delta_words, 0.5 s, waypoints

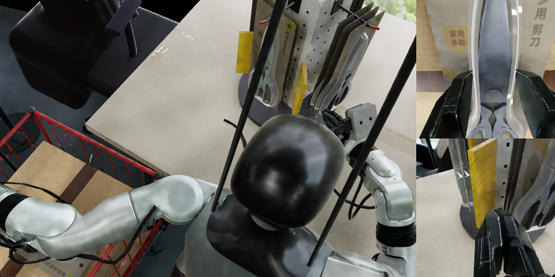R 237 700 479, -42 18 89, 91 2 42, 0. L -345 863 276, 2 100 4, -49 4 -87, 37. Camera 870, 0 86 52, 100 0 0

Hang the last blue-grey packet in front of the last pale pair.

R right 0 L right 63 up 62 away 135 tipaway 33 ccw 4 tipright 11 close 37
